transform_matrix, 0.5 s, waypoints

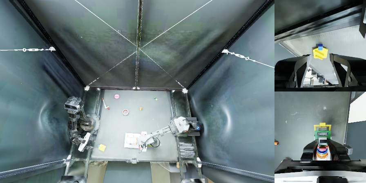R -155 -94 132, 1 -32 -95, -100 6 -3, 27. L -188 385 67, -17 -47 -87, 94 -35 0, 38. Camera -196 16 1252, 43 -2 -90, 1 -100 3
right matrix: -0.062 -0.998 0.006 -0.155 -0.945 0.057 -0.323 -0.094 0.322 -0.026 -0.947 0.132; gripper: 0.027
left matrix: 0.304 0.937 -0.171 -0.188 0.811 -0.349 -0.470 0.385 -0.500 0.004 -0.866 0.067; gripper: 0.038

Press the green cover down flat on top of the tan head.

right matrix: -0.057 -0.998 0.007 -0.154 -0.977 0.055 -0.205 -0.097 0.205 -0.019 -0.979 0.126; gripper: 0.016
left matrix: 0.304 0.937 -0.173 -0.188 0.811 -0.350 -0.470 0.385 -0.500 0.003 -0.866 0.067; gripper: 0.039
